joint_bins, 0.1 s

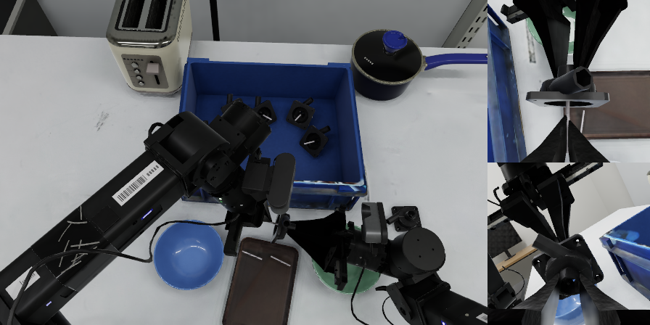R joints 27 74 18 63 -48 32, 226 -47 157, 25 97 9, 85 -17 -50, 17. L joints -40 101 101 -75 24 58, 239 5 175, -11 -46 -88, -98 22 1, 2. Camera 41 32 776, 44 1 -90, 3 -100 0

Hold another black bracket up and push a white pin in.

128 128 128 128 128 128 0 127 128 129 128 128 127 0
